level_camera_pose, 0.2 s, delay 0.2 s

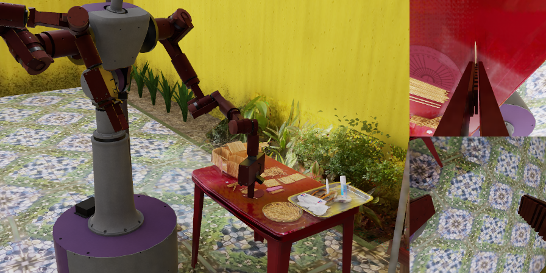R -234 404 1195, 39 88 -27, 0 -29 -96, 92. L 187 852 1646, 0 100 0, -49 0 -87, 0. Base. Camera 881, 0 34 94, 100 0 0
R442601549539588473500471404092 L547713661500600500451500413000 B500500500

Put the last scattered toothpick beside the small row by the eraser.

L548711662
